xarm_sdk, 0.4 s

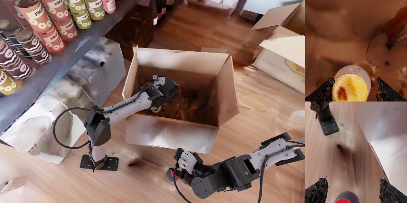R -10 -61 283, 32 69 -65, 90 -43 -1, 54. L 355 28 196, 63 4 -77, 8 -100 1, 43. Camera -120 29 975, 48 3 -88, 8 -100 1
right.set_servo_cartesian([-10.1, -60.7, 283.2, -178.8, -49.8, 63.8])
right.set_gripper_position(489)
left.set_servo_cartesian([354.7, 27.7, 195.7, 179.1, -39.4, 5.3])
left.set_gripper_position(387)

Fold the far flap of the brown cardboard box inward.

right.set_servo_cartesian([58.0, -46.8, 348.2, -177.0, -60.7, 51.9])
right.set_gripper_position(348)
left.set_servo_cartesian([353.5, 31.9, 192.2, 181.5, -39.4, 3.3])
left.set_gripper_position(0)
